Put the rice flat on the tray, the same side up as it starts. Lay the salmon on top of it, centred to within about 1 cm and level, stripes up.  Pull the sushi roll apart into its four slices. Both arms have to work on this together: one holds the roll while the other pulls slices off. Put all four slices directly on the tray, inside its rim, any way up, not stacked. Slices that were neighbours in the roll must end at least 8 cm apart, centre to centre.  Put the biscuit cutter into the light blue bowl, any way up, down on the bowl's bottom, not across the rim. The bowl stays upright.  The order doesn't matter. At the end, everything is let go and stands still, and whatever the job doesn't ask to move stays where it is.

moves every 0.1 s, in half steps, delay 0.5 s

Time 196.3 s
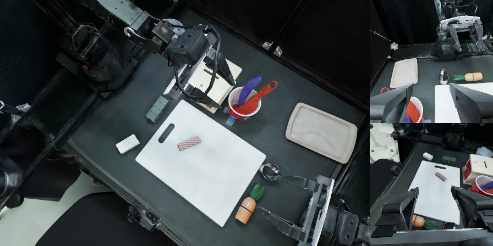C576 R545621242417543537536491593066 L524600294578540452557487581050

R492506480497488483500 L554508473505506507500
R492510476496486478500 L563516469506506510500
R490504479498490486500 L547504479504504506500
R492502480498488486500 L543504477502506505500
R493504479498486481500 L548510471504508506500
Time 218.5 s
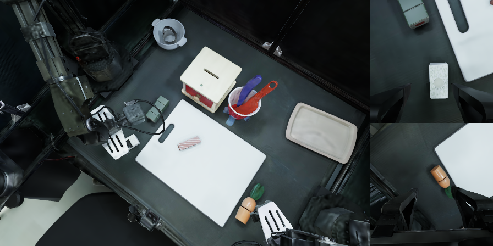C576 R549646218486599495463500593066 L449657283508599508450497587057

L502506487
L501502489
L502498492
L502494492
L501494494
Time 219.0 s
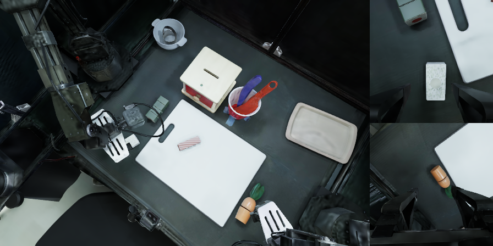C576 R549646218486599495463500593066 L449660281510599509448497586057

L501494494
L499494493
L501494494
L501494494
L501494494
L501494494
L503494495
L501494494
L501496494
L502496496
L501510494
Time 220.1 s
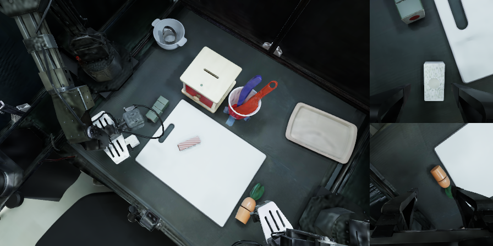C576 R549646218486599495463500593066 L449661280510599509448498586057

L501526494
L497544496499498497500
L498554499
L497548501
L497540501
L499522502
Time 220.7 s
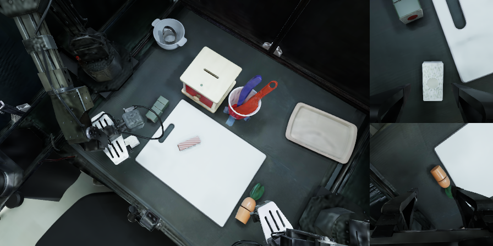C576 R549646218486599495463500593066 L449661280511599508449499586057

L499510502
L499504502500502500460
L499502502500500500460
L498502504500500500460
L500500504501500498465
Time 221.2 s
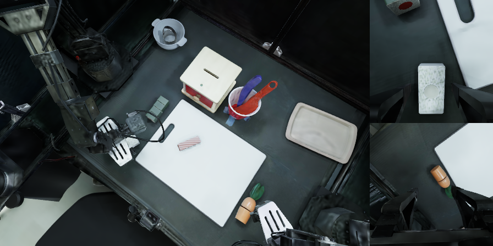C576 R549646218486599495463500593066 L448671279512599508448500585057

L501500503501500498465
L499500502500502500465
L499474502
L501448503
L500430500
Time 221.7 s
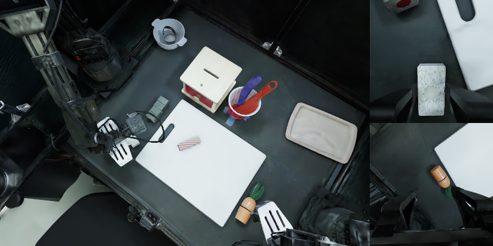C576 R549646218486599495463500593066 L448672279512599508448500585035

L503422490
L503446490
L503466490
L503482490
L503486490
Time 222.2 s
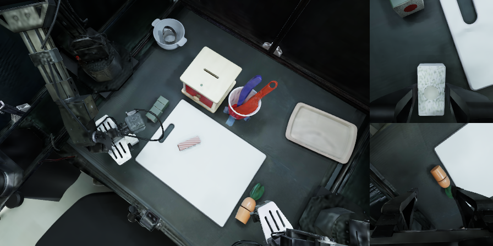C576 R549646218486599495463500593066 L448668280512599510448498585035

L503486490
L503486490
L503486490
L504486488495502497490
L503486490
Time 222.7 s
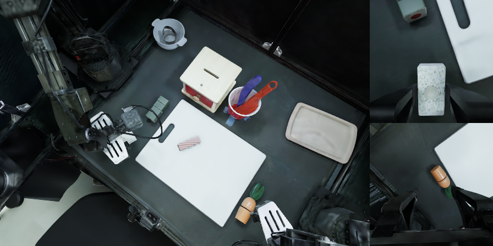C576 R549646218486599495463500593066 L448662281512599510448497585035

L503488490
L503492495
L504492493
L501492494
L503492495
L504492493
L501492494
L503492495
L503492495
L504492493
L503492495
L522490482496508500490
L545490473497516501490
L567492464496522503490
L582496463496524503490
L579496464496522503490
L577494463497524501490
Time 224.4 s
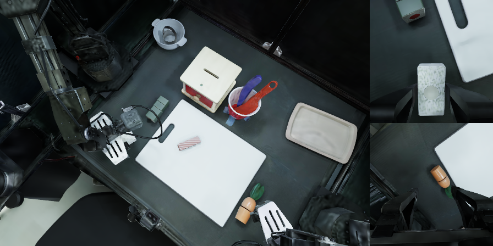C576 R549646218486599495463500593066 L448661280512599509448498585035

L579494459496528500490
L572494464496524500490
L575494466496524498490
L579492464496528498490
L570492468496524498490
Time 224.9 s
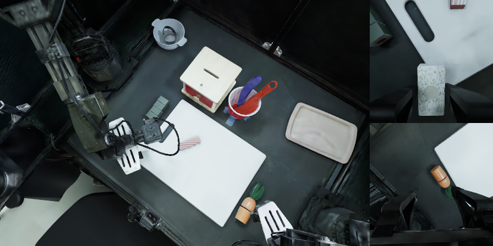C576 R549646218486599495463500593066 L461660273511599505467498594035

L573494467496524498490
L576492465496530498490
L565492470496524498490
L569488470496524496490
L575490466496530496490
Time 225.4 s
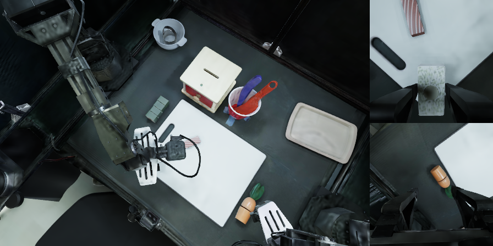C576 R549646218486599495463500593066 L476660266511599502489499599035

L564490472496524496490
L568492472496524494490
L575492466496530494490
L561492473496522494490
L550510481496514496490
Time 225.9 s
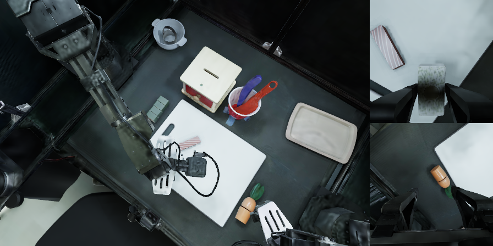C576 R549646218486599495463500593066 L490660259511599499512500599035

L545530482496514496490
L534532486496510496490
L526526493496502496490
L518508496
L513496496
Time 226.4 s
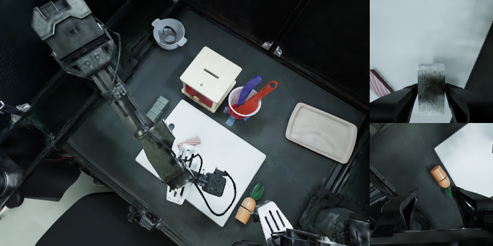C576 R549646218486599495463500593066 L502661253512599496532499595035

L513492500497498496515
L513490500497498496515
L512492499496500498513
L511490501
L511490501
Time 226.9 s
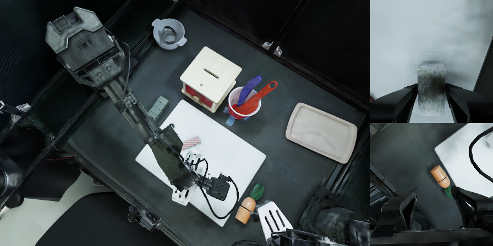C576 R549646218486599495463500593066 L506668251513599495538500593035

L513490500
L511490501
L510464503
L509438505
L501420521501510498500
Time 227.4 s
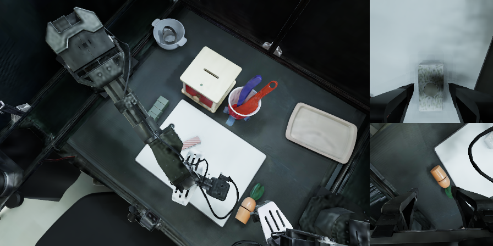C576 R549646218486599495463500593066 L506668251513599495538500593049

L494406535502520496500
L492414538500520496500
L482438554504526497500
L475456568507530499500
L480466557505524498500
R489502508499508497500 L479470559504524500511
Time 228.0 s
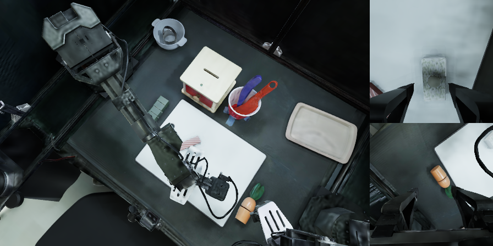C576 R549646218486599495463500593066 L504663253511599498542497591049

R478504518500514496500 L473472567506530501511
R475502519500514496500 L480472557504524500507
R462504530500520496500 L477474560504524500500
R448506541500528496500 L471474566506530501500
R453504539502526496500 L477476560506524501500
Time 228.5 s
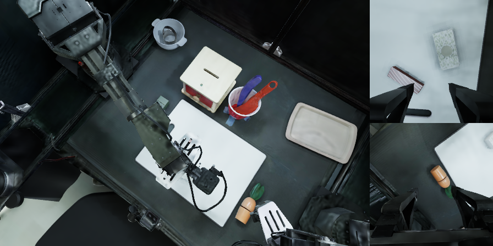C576 R549646218486599494463500593066 L499655263510600502561493579051

R447504543502526496493 L476478562505524503500
R440506548501530494493 L473480567505528503500
R444506544501528494495 L476480562505524503500
R443504547501526494500 L474482561504524504500
R437504549501528494500 L469482565506526505500
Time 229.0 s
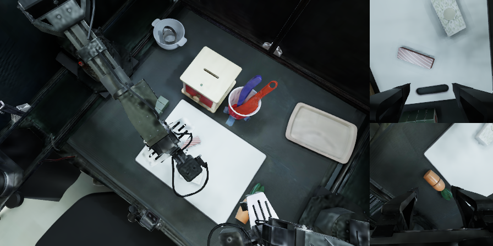C576 R543648223490599496478502597066 L492652275508600506577490563059

R441504546502526496500 L470484563504524504500
R441502551502528496500 L469484565506524505500
R435502553503528495500 L468486567505526507500
R434502552503526495500 L468486567505526507500
R439506550503524495500 L469486565505522507500
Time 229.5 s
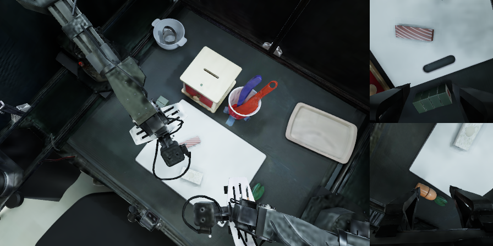C576 R533649231494600497497503600060 L487649286506599510588490546059

R446506545502522496500 L470490559504520506500
R453504539503518499500 L474492552504516506500
R461500532503514499500 L481494542502512505500
R470498523503510499500 L486496533502508505500
R478500516502508501500 L486498529502506505500
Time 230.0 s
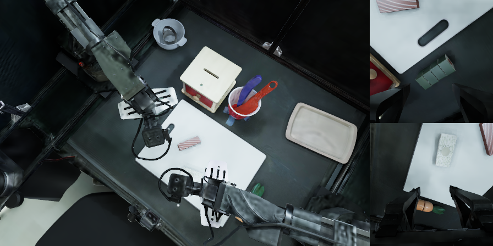C576 R520652241499600498519502598059 L480646299503599514597494524059

R485502512503504504500 L488498523503506504500
R487502509 L489500521
R488500510503502504500 L490500520501504503500
R488500510 L492500521500504504500
R489500508503504504500 L492500521500504504500
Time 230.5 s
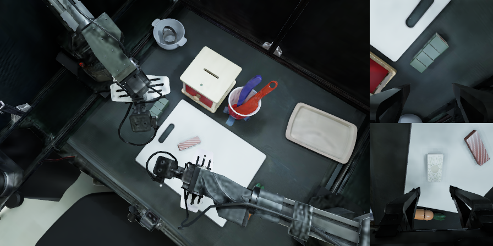C576 R511656248503600498532501595059 L474644309501598517599498510059

R489498508 L494500517
R492494507 L496500512
R492488507 L499502506
R493486505 L500502504
R493486505 L498504504
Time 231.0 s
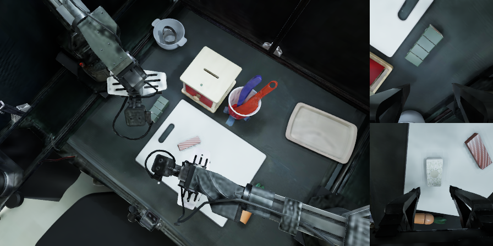C576 R510659249504600498533501594059 L472643312499598518600500505059

R493484505 L498504504
R493484505 L500504504
R493486505
R493486505
R493486505
R496486504
R496486504
R493484505
R493484505
R493484505
R485498508
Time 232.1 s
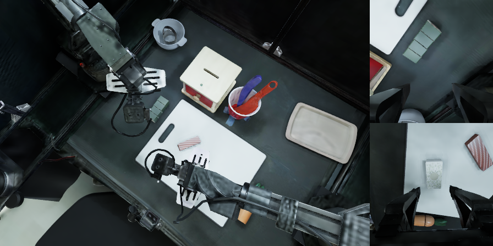C576 R510660249504600498534501594059 L471643314499598519600501504059

R474512512504502506500
R478536512504502506500
R485550508
R494546504
R502542501
R504522500
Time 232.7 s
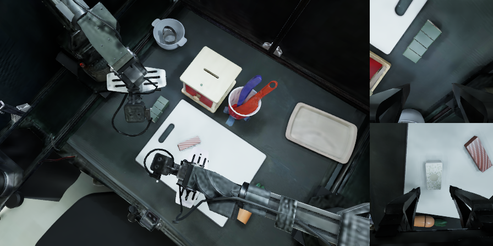C576 R508661249503600498535500594059 L471643314498598518600501505059

R505510498
R504500500501500498460
R504498500501500498460
R504496500500500500460
R502496501502500501466
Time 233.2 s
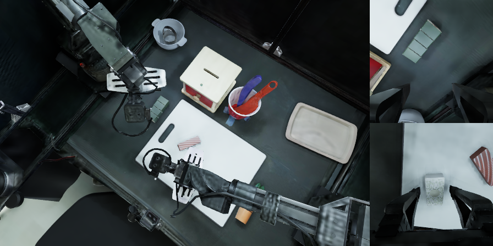C576 R505670251500600499535500594059 L471643314498598518600501505059

R503496499500500500465
R503496499500500500465
R502470501
R502444501
R499424502
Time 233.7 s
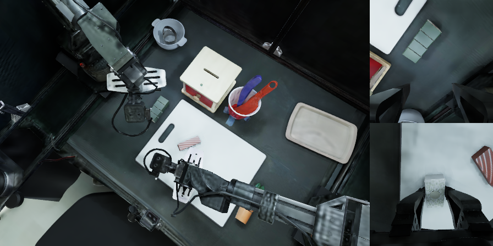C576 R506672251501600499535500594036 L471643314498598518600501505059

R491408504504500506490
R491430504503500508490
R493452505504500506490
R494468504504500506490
R494470504504500506490
R491470504503500508490
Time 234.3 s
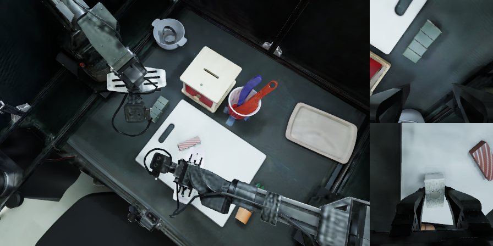C576 R507667250504600498535500594036 L471643314498598518600501505059

R491470504503500508490
R492472503504500506490
R492474503504500506490
R494474504504500506490
R492472503503500508490
R492472503503500508490
R492472503504500506490
R494474504
R494474504502500505490
R495474502502500505490
R494474504504500506490
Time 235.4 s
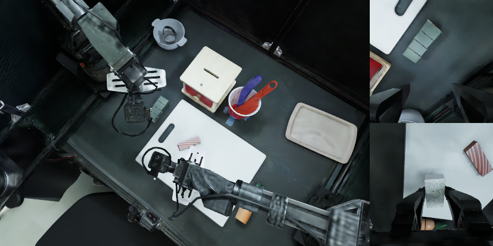C576 R507663250504600499535500593036 L471643314498598518600501505059

R492474503504498506490
R492474503504498506490
R518472509502506505490
R541468516502512505490
R564466524502518505490
R575466529503522504490
R577470525501522503490
R579472522501522503490
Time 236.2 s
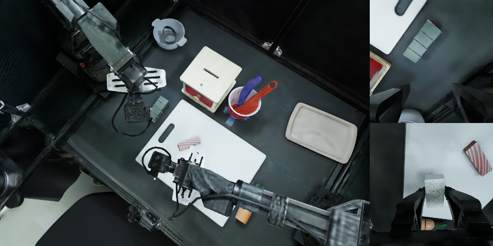C576 R507662250504600499536500593036 L471643314498598518600501505059

R581474521501524503490
R582474524501524503490
R555482515501516503490
R555482515501518503490
R564482515501522503490
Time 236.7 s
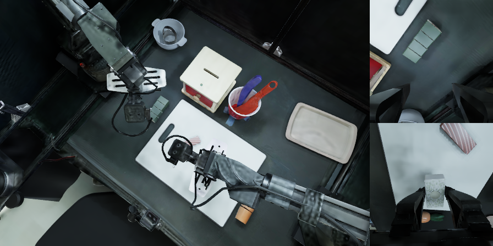C576 R521659255503600499548500588036 L471643314498598518600501505059

R580478520502526501490
R556482517502520501490
R555486515500520500490
R565486513500522500490
R578484519500528500490
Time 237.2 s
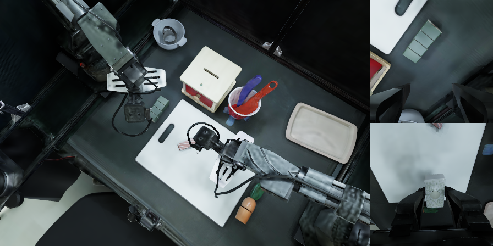C576 R535656259503600498561500579036 L471643314498598518600501505059

R583486522500532500490
R582490519500534500490
R573494515500528500490
R575498515500530500490
R577500516500534500490
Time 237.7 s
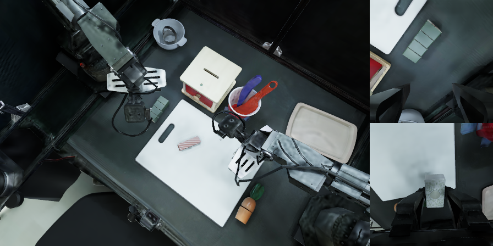C576 R547654262502600498572500569036 L471643314498598518600501505059

R564502515500530500490
R569506515500530500490
R573508515500532500490
R561506513500528500490
R563510514498532499490
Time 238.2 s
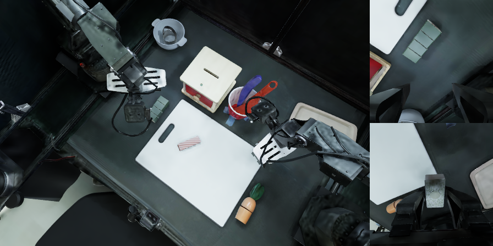C576 R565652267502600497588500548036 L471643314498598518600501505059

R567512514498534499490
R557510511500528500490
R563512512500530500490
R564512515500532500490
R555510510501526498490
